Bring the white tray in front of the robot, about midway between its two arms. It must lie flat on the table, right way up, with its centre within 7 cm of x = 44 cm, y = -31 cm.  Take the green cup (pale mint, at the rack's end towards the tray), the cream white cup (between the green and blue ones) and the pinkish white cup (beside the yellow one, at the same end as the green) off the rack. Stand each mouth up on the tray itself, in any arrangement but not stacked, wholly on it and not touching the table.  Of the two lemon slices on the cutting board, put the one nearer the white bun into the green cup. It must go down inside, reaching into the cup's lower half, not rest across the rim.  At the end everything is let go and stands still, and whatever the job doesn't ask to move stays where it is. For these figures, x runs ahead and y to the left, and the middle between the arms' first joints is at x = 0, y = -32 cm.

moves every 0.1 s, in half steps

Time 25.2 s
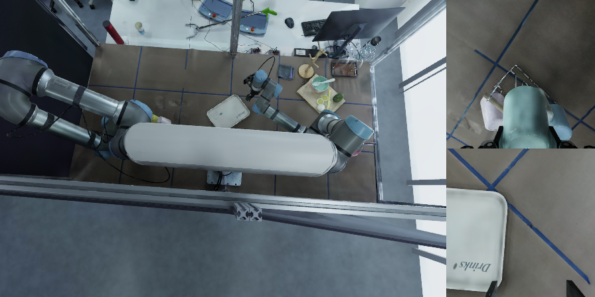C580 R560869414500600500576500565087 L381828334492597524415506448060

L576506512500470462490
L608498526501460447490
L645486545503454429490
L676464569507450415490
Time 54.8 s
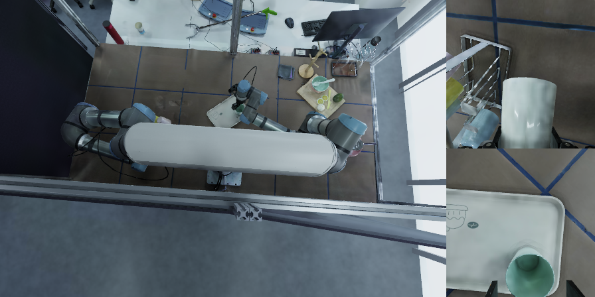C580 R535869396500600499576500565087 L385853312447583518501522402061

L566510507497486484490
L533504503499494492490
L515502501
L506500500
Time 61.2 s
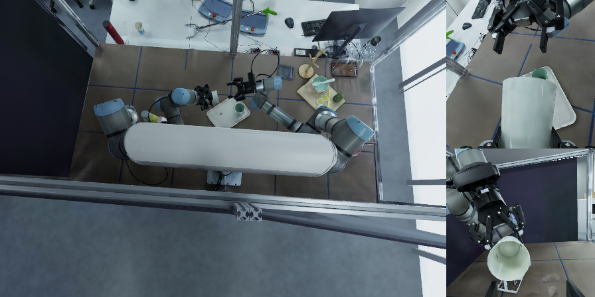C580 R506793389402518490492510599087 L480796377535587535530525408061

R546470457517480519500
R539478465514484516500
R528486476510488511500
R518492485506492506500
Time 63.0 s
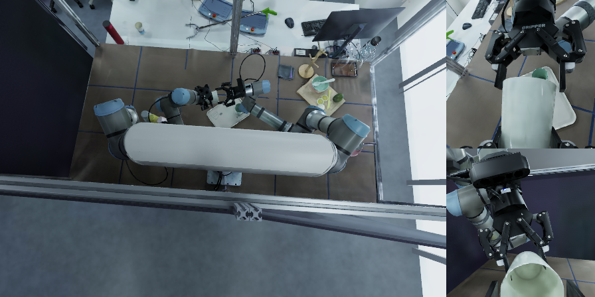C580 R490792379402509481481500598087 L480796377535587535530525408061

R493502498
hold
hold
hold
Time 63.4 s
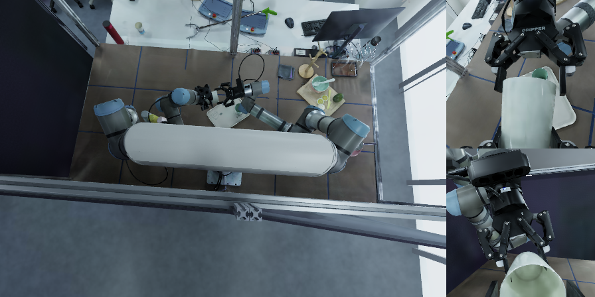C580 R489792379402509481481500598087 L480796377535587535530525408061

hold
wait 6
R503500501499500498460
R503500501499500498460
R503498501500500500460
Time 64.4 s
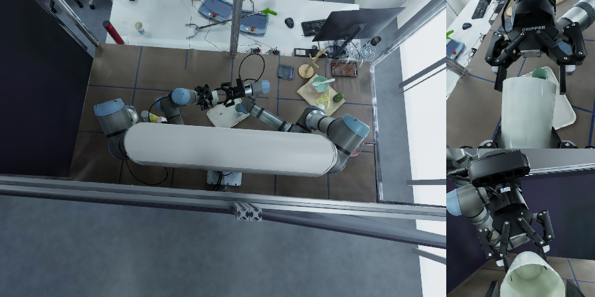C580 R489792379402510481481500598083 L480796377535587535530525408061

hold
R500498500500500500460
R500498500500500500460
R500500500500500500460
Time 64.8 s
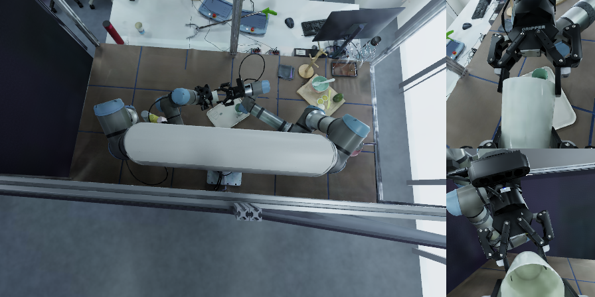C580 R489792379402510481481500598076 L480796377535587535530525408061

R500500500500500500460
L500500500500500500516
L500500500500500500516
L500500500500500500516
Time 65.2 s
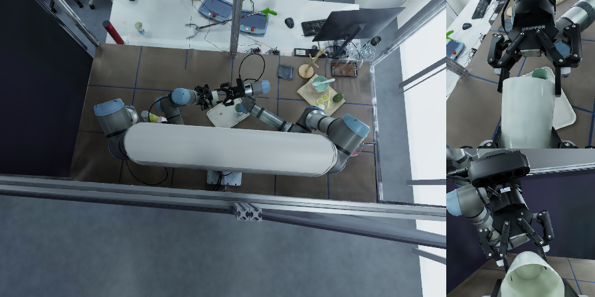C580 R489792379402510481481500598076 L480796377535587535530525408061

L498500501500500500516
L472476486500500500516
L444450473
L446452472
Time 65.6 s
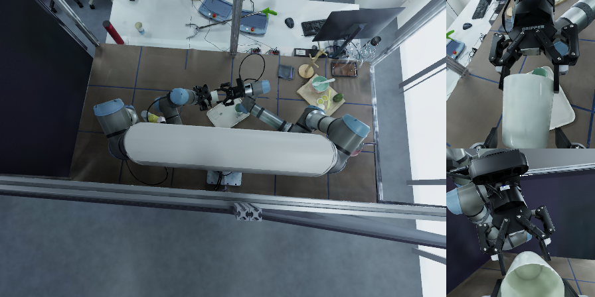C580 R489792379402510481481500598076 L478794376535587535530525408077

L456462477
L472476486
L485488493
L492494496
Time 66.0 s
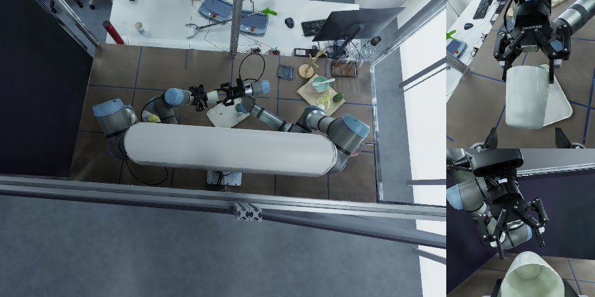C580 R489792379402510481481500598076 L473790374535587535530525408077

L497498499
hold
hold
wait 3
R496502501
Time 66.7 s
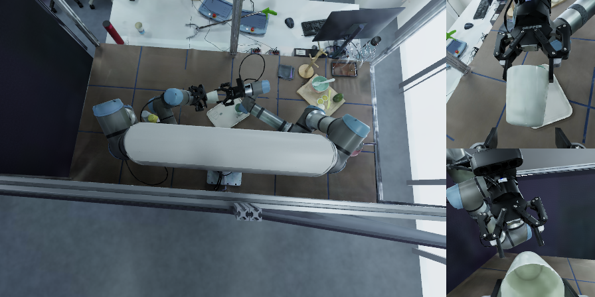C580 R489792379402510481481500598076 L473790374535587535530525408077

R491504503497502497490
R482510508494506494490
R471518514490510489490
R461528522486514484490
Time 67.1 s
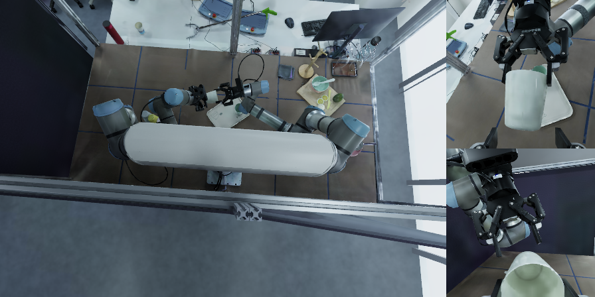C580 R488793380402511483483502598076 L473790374535587535530525408077

R452538525480518479490
R445550531476520474490
R438564534474524469490
R436578537471528464490
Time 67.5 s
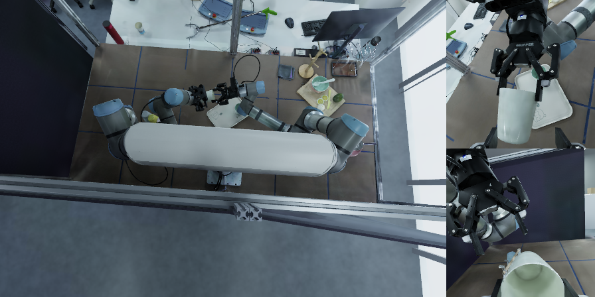C580 R482799383403519489491512599076 L473790374535587535530525408077

R436592537469530458490
R440606535467534454490
R446620533468534450490
R457632528467536446490
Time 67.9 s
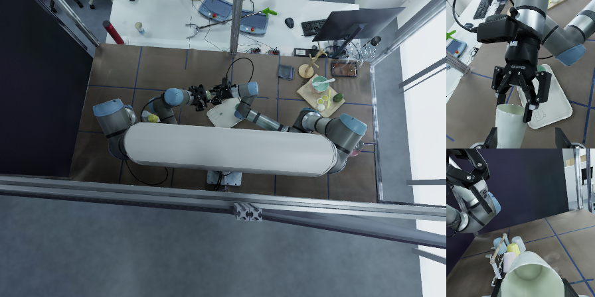C580 R474813388408538499510527596076 L473790374535587535530525408077

R467644522467536441490
R481652513468536439490
R495658504470536436490
R511660494471536434490
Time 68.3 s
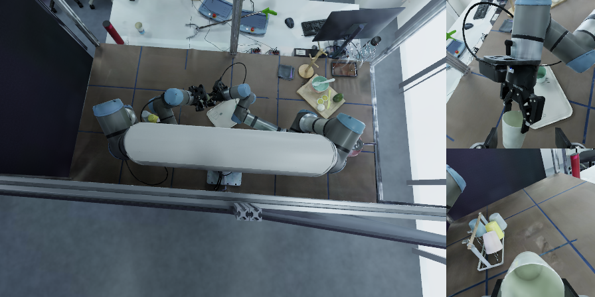C580 R471831391421561505532534588076 L473790374535587535530525408077

R526660485472534431490
R543656477476532430490
R559650467478530429490
R570640459480528431490
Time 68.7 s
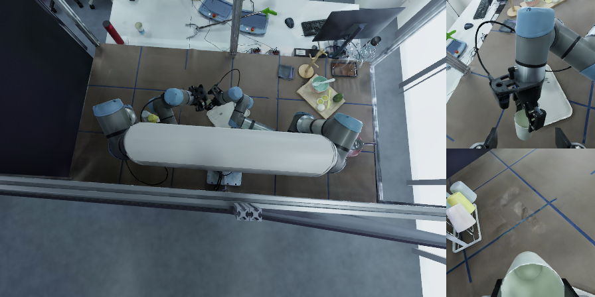C580 R475851388443582507554530579076 L473790374535587535530525408077

R581628451481524432490
R587614447484522434490
R593600445485518438490
R595586444486516441490
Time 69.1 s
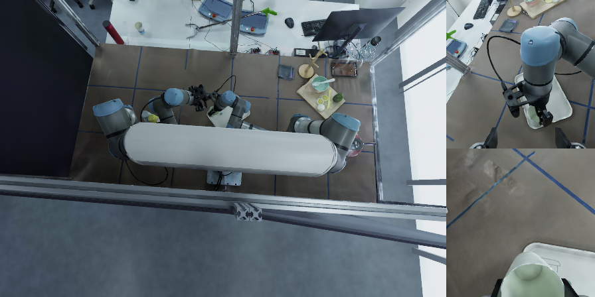C580 R486866382469595505568519571076 L473790374535587535530525408077

R593572445487514445490
R588558449489512451490
R579544452491510456490
R567534460494508464490
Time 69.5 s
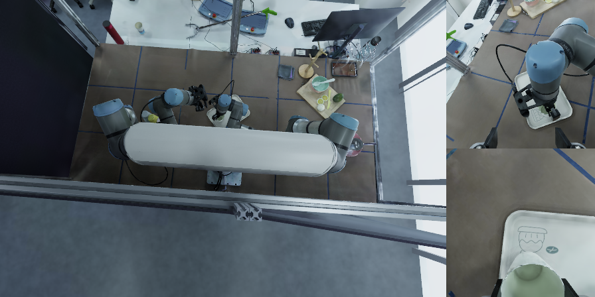C580 R497875376490599501574507567076 L473790374535587535530525408077

R554522467494506470490
R538514476497504480490
R522506484498502488490
R512502492500500494490
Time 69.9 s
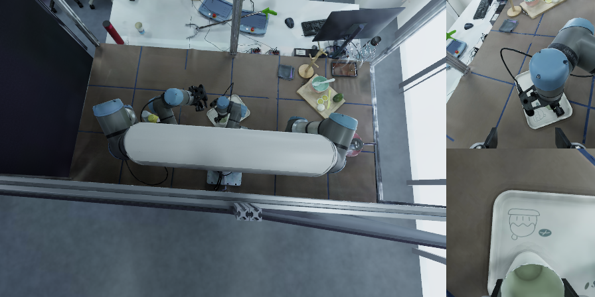C580 R502877373500600500576500565076 L473790374535587535530525408077

R503498497
hold
R499496498
R497496499
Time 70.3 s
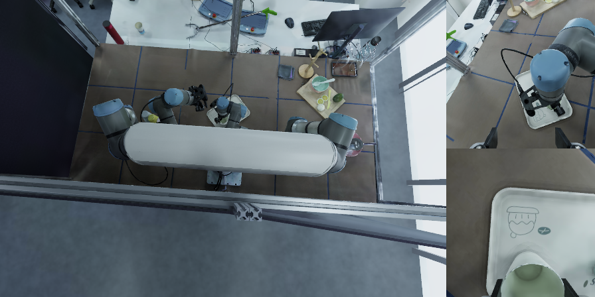C580 R503877373501600500576499565076 L473790374535587535530525408077

R497496499
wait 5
R500508500
R500516500
R500518500
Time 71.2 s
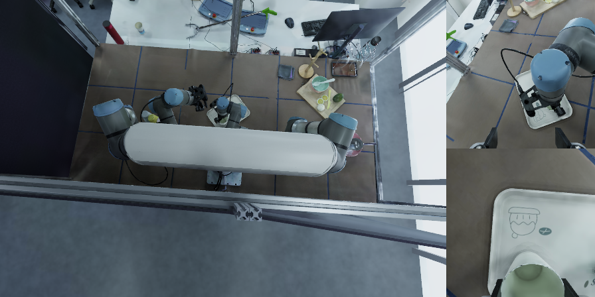C580 R502877372501600500576500566076 L473790374535587535530525408077

R503518501
R503514501499502498514
R503510501499502498512
R504508501499502498512
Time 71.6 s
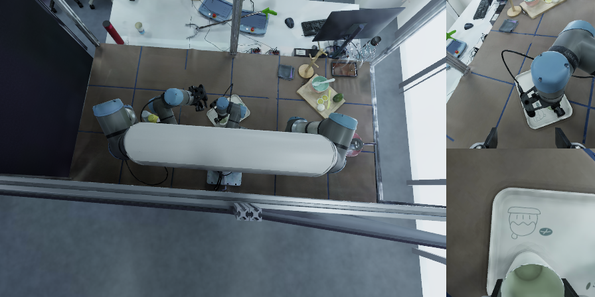C580 R503879373501600500576499565076 L473790374535587535530525408077

R502504499500500500512
R500454500500500500512
R500406500
R500406500
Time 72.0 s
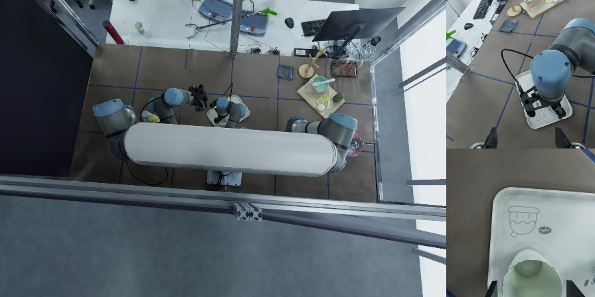C580 R503876372501600500576499565087 L473790374535587535530525408077

R499420503
R501450502
R501472502
R501484502
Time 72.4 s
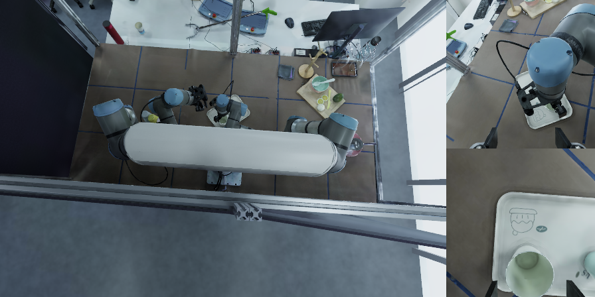C580 R503869372501600500576499565087 L473790374535587535530525408077

R501490502
R501492502
R501496502
hold
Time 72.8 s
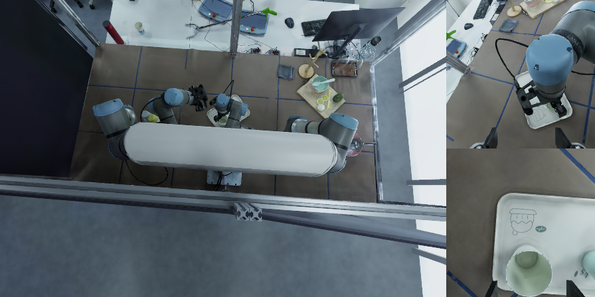C580 R503867372501600500576499565087 L473790374535587535530525408077

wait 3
L486520503498502505500
L450574513490508520500
L389648521478514541500
L312722526459520560500
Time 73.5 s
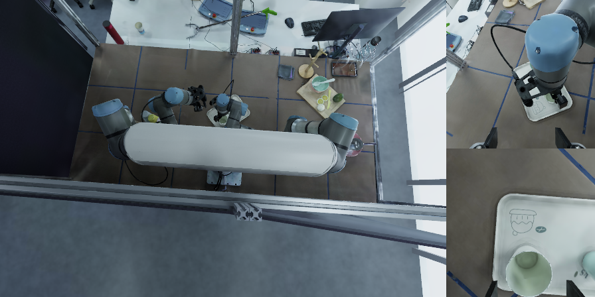C580 R503867373501600500576499565087 L470795374532589532527524407077

L331692520465516552500
L267724510449516555500
L317664504459510540500
L254688487445510542500
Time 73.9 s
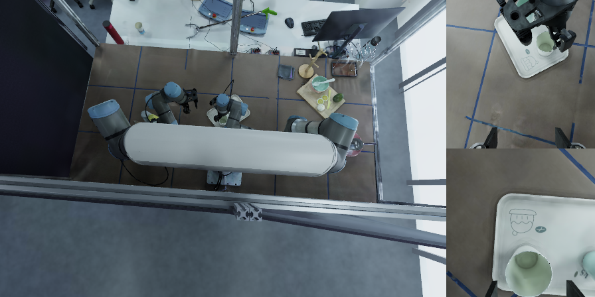C580 R503867373501600500576499565087 L447821377511598514515513402077

L309638485457506529500
L255654464446504527500
L311612468458500519500
L275618448450496515500
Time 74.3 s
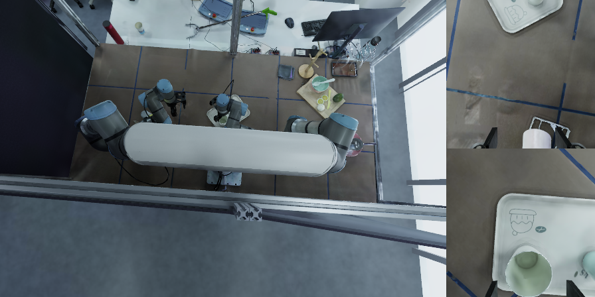C580 R503867373501600500576499565087 L420839375497600494512494401077

L274606438451494511500
L321580447460494507500
L355562453468494505500
L409538468479496501500
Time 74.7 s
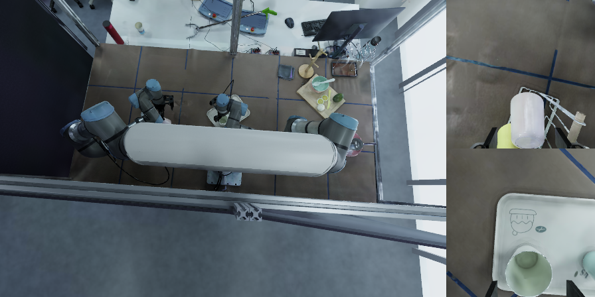C580 R503867373501600500576499565087 L395852368493596474516476404077

L447522480487498500500
L471512489494498500500
L485506494
L493502498
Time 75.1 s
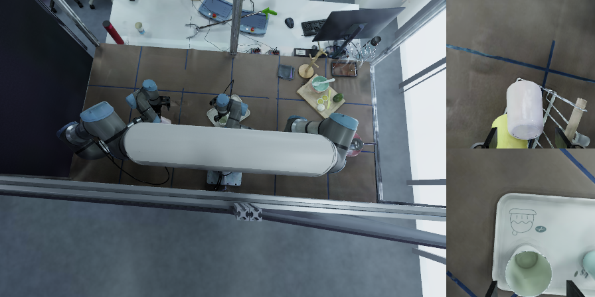C580 R503867373501600500576499565087 L390854366493595470517472405077

hold
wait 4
L500522494
L497562480503502501500
L495584472
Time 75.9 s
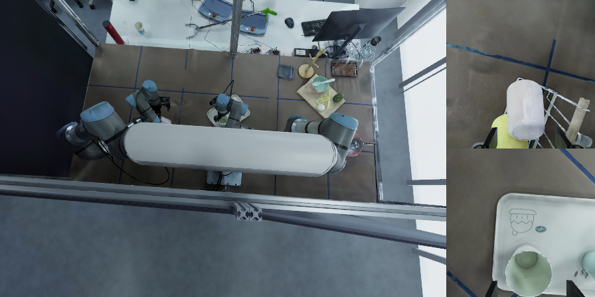C580 R503867373501600500576499565087 L389856366493595471517472405077

L495574474
L497554480
L498530488
L500516494
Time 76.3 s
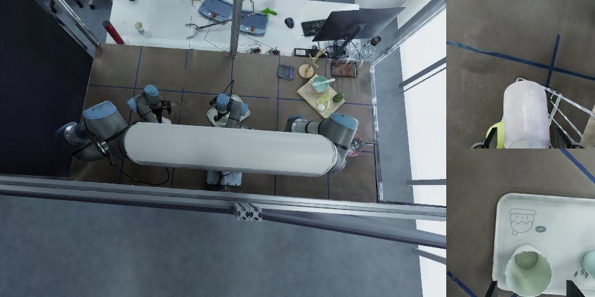C580 R503867373501600500576499565087 L389863363493596471516473405077

L501508496
L501504497
hold
hold
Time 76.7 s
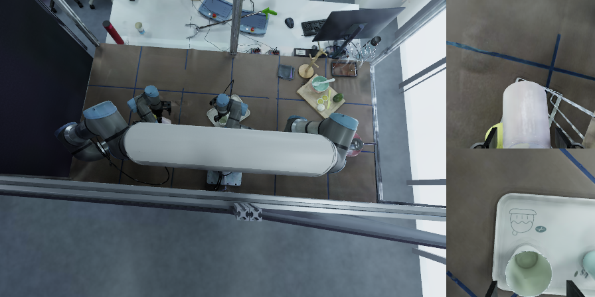C580 R503867373501600500576499565087 L389864363492596471516473405077

hold
hold
L500498500501500502460
L498498501501500502460
L500498500501500502460
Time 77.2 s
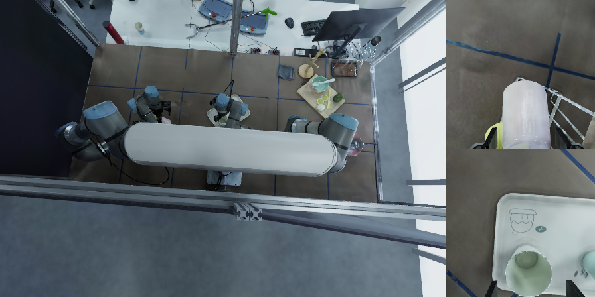C580 R503867373501600500576499565087 L389864363492595471516473405072

hold
L503498501500500500460
L503498501500500500460
R496488501500496506500 L499488503500500500460
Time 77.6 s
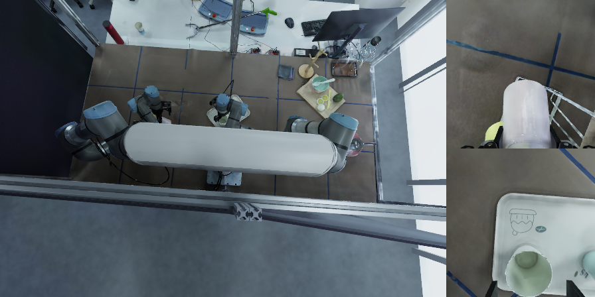C580 R503867373501600500576499565087 L389864363491595472516473405059

R492476503501492510500 L495478504500500500460
R482442508503484522500 L489446510
R475412513507476533500 L482418515
R463376517510470541500 L476384521
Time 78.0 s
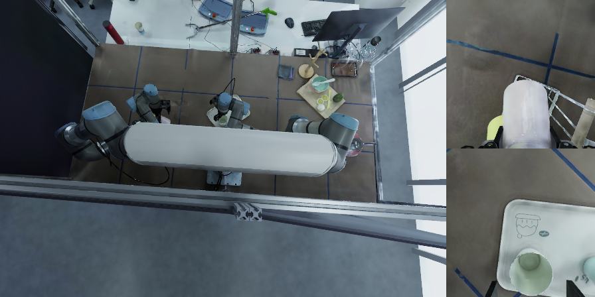C580 R501863373495600501573503568087 L388860363491595471516473405059

R456348519512466547500 L471358525
R450328521513466550500 L465338527
R462362517509474539500 L471370521
R460356518509472539500 L469362521
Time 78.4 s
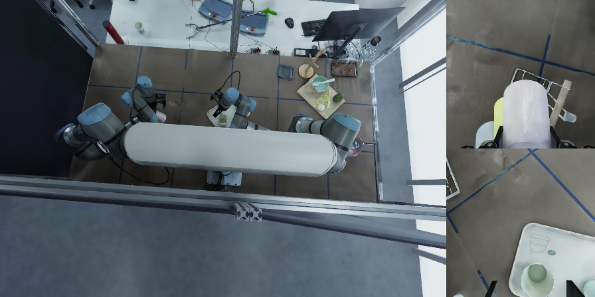C580 R496845375475597503561513578087 L385843366491595472516473405059

R463368517510472541500 L491374516504498492490
R465370516511468545500 L509378514506496487490
R465374516511466549500 L547384513512492475490
R467378514511464551500 L579388513519488464490
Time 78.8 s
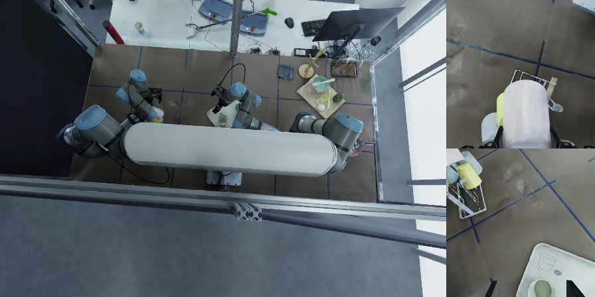C580 R490828378456590503547520586087 L385827368496596474517475405059

R467380514511464551500 L603390516524484454490
R468380513512462553500 L618390517527482449490
R468380513514462552500 L623390515528482446490
R469382515514462552500 L625390514527482444490
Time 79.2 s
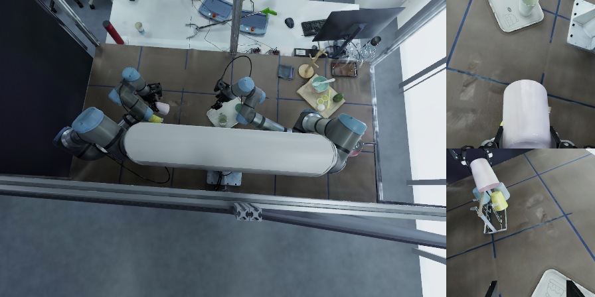C580 R486813379437578498528524593087 L399814371518597485519482404059

R469384515513464550500 L627388513529482443490
R471384514511464551500 L627388513529482443490
R468380513511464551500 L629388513529480443490
R468380513512462553500 L628388511529480442490
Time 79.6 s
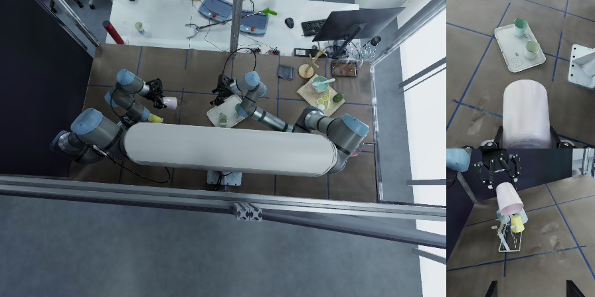C580 R483801381424565492510524597087 L413802373538593498522489403059

R468380513512462553500 L627390511527480442490
R470380512514462552500 L625390512527482442490
R470382512514462552500 L627390511527482442490
R472382512513464550500 L627388513529482442490
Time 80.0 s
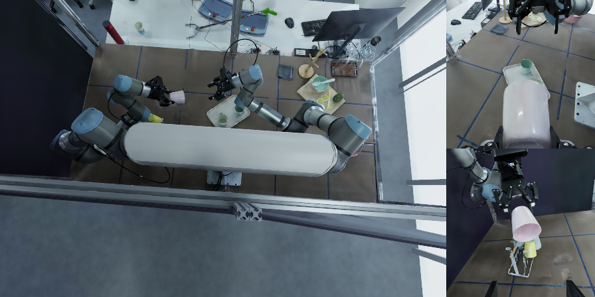C580 R478785382413545481488518598087 L430787375560579514529495404059

R472382512511464551500 L628388515529482442490
R472382512511464551500 L630388515529482442490
R472382512511462551500 L630386515529482442490
R472382512512462553500 L629384513529482442490
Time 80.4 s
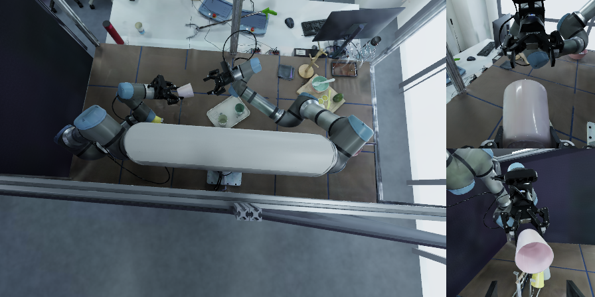C580 R474771384409526469470509595087 L446774377575560528536499407059

R480410509509472539500 L598410509520486455490
R487438506507480527500 L565438505514490468490
R495464504505488515500 L537464502508494480490
R496482501503494508500 L517482500503498490490
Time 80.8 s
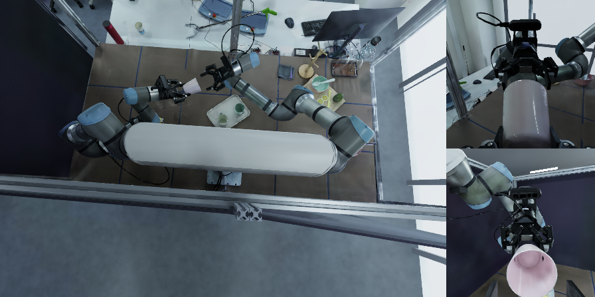C580 R472762384409515461460501592087 L455766378582545536540500408059

R498490501 L506492500
R498494501 L502496499
R499496503
hold
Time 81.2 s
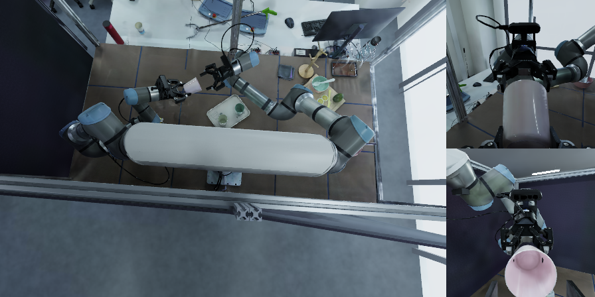C580 R472761384409514460459500591087 L456764378582544536540500408059

hold
hold
hold
hold
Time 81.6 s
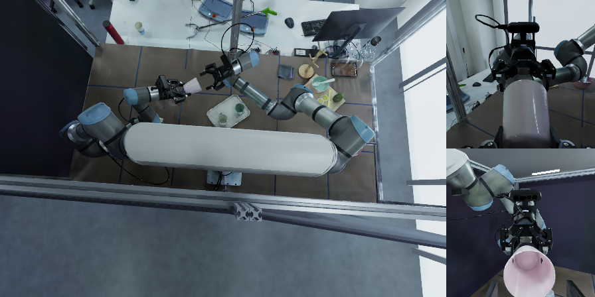C580 R472761385409514460460500591087 L456765377582544536540500408059

hold
hold
R484500491
R450502477501500496500
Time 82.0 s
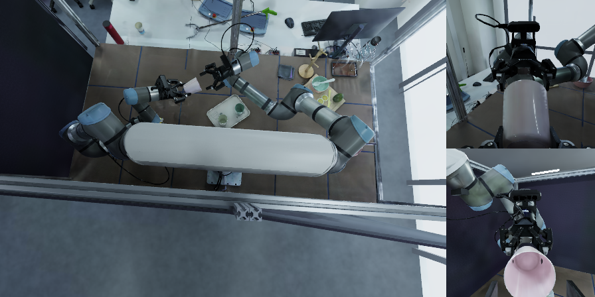C580 R471761385409514460460500592087 L456765378582544536540500408059

R434502468502502495500
R439502470
R454498478
R472498486
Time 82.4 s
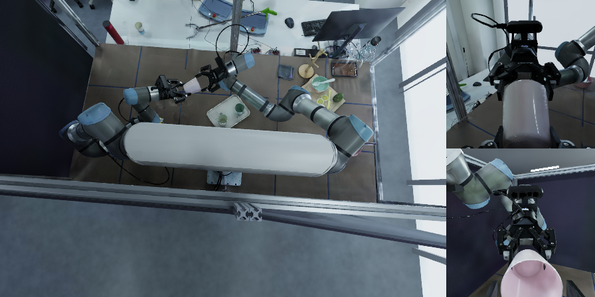C580 R465761382409516461461500592087 L456765378582544536540500408059

R484498491
R491498492
R494498494
R496498495
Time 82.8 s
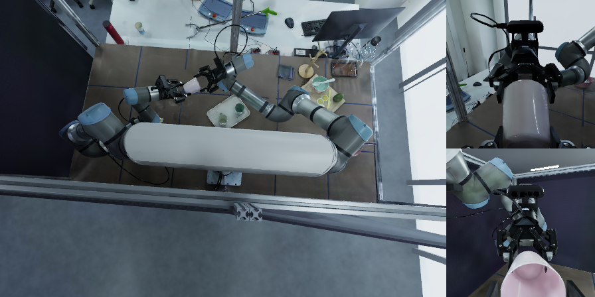C580 R464761381409517461461500592087 L456765378582544536540500408059

hold
hold
hold
hold
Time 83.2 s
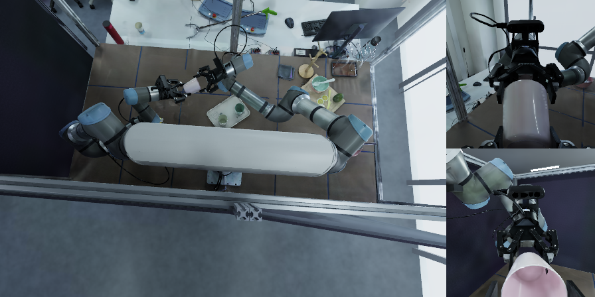C580 R463761381409517461461500592087 L456765378582544536540500408059

R501500502500500500460
R501500502500500500460
R501500502500500500460
R501502504
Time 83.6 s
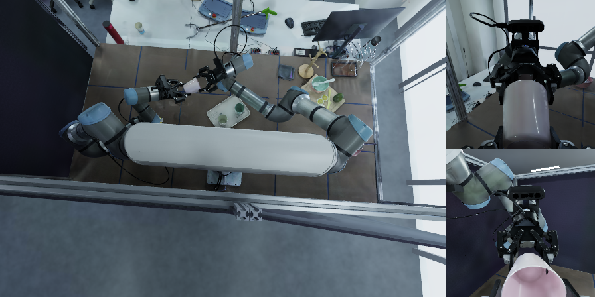C580 R463761381409516461460500592077 L456765378582544536540500408059

R503502503499500498460
R503502501499500498460
R503502501499500498460
R503502501499500498460
